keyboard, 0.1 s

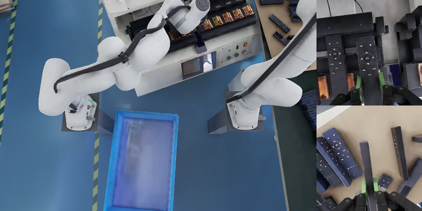R 866 1158 816, 0 100 0, -21 0 -98, 15. L 150 1164 769, -12 94 32, 94 0 35, 35. Camera 1258, -1 97 23, 100 1 0

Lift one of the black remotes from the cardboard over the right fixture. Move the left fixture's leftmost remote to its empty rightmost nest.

R> a13 r2 s2 q2 j1 x15 L> a2 f2 w5 x35
